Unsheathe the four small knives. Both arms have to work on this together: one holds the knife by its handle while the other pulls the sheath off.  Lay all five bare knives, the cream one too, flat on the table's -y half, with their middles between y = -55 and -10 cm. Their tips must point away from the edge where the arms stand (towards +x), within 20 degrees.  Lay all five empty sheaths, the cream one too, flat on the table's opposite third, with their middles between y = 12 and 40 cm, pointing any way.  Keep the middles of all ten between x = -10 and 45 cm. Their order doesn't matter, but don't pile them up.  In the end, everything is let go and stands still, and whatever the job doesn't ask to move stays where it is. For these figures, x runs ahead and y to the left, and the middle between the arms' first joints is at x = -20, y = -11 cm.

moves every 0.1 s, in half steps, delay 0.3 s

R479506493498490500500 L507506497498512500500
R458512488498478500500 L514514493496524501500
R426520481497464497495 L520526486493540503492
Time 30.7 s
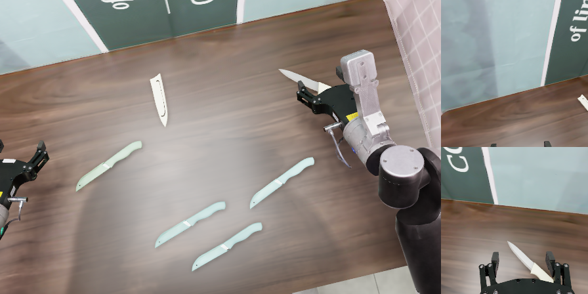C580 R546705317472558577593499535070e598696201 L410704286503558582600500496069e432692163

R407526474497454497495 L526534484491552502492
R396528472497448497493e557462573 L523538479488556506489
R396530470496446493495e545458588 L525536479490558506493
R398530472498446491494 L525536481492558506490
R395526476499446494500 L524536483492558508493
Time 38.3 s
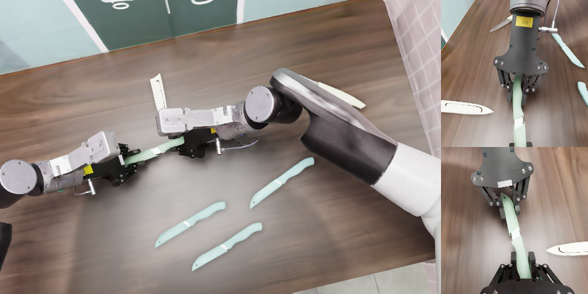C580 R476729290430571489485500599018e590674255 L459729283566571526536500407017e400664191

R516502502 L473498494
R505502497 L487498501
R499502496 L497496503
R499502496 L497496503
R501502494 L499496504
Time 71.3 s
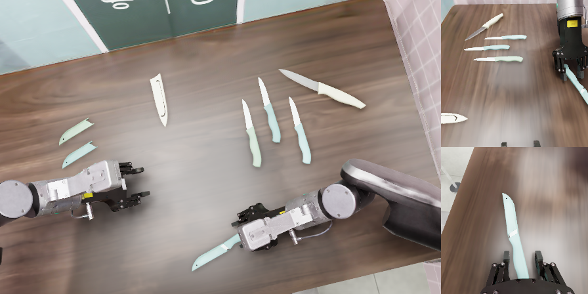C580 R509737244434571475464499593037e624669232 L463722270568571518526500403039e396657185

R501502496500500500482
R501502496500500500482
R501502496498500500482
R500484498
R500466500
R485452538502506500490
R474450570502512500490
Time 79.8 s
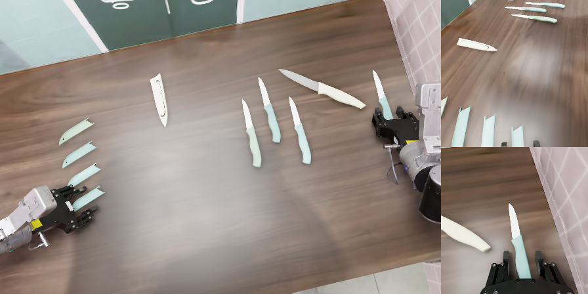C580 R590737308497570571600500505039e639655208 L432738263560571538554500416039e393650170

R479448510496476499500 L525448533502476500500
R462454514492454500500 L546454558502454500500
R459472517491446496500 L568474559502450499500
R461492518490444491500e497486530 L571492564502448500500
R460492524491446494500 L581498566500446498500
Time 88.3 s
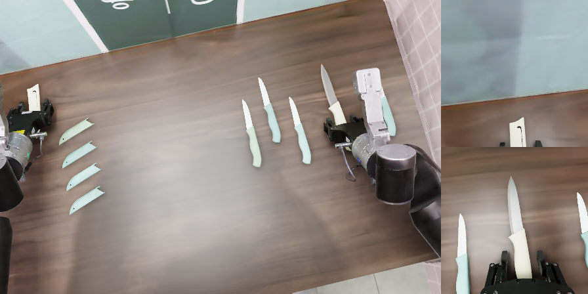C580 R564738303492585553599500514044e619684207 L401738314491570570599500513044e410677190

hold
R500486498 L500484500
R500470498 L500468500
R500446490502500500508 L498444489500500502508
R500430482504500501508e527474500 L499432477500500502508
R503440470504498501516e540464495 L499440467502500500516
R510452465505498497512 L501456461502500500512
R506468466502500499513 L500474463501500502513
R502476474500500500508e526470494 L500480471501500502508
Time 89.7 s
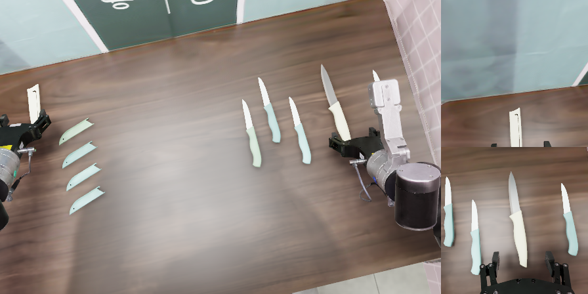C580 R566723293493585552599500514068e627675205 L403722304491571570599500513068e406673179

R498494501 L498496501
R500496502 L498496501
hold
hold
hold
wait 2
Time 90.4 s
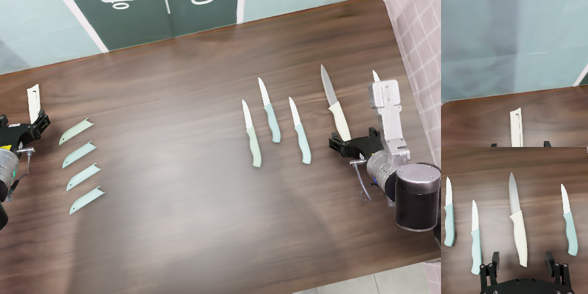C580 R566723293493585552599500514068e628675205 L403722304491571570599500513068e405673179

hold
hold
hold
hold
hold
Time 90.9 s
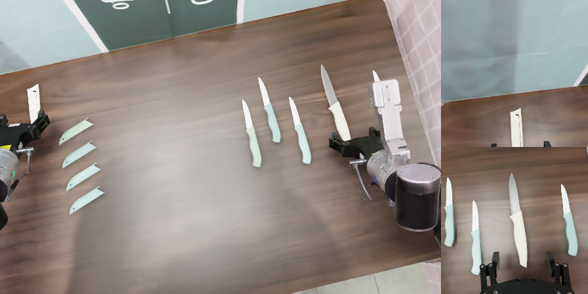C580 R566723293493585552599500514068e628675205 L403722304491570570599500513068e405673179

hold
hold
hold
hold
hold
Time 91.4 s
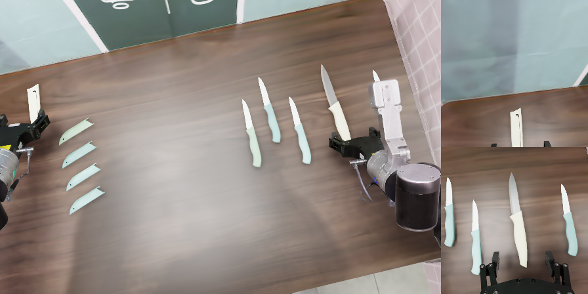C580 R566723293493585552599500514068e628675205 L403722304491570570599500513068e405673179

done
